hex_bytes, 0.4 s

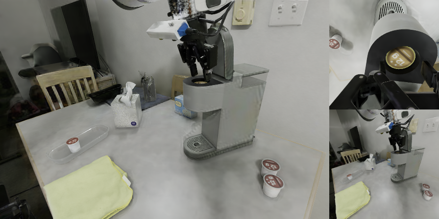R 100 152 505, 22 97 13, -50 0 87, 58. Camera 446, -3 46 89, 100 6 0

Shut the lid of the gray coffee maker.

7F47FC7FD800800800596
